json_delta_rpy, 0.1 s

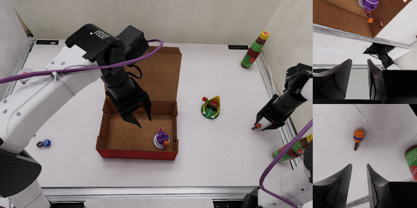R 291 -416 59, 6 -6 -100, -75 -66 0, 27. L 234 21 220, -7 -29 -96, 52 -83 21, 30. Camera -1 5 702, 51 -4 -86, -2 -100 4

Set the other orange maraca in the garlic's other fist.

{"right": {"position": {"x": 0.5, "y": -0.9, "z": -7.0}, "rotation": {"roll": 0.2, "pitch": -0.4, "yaw": -1.5}}, "left": {"grip": 0.35}}
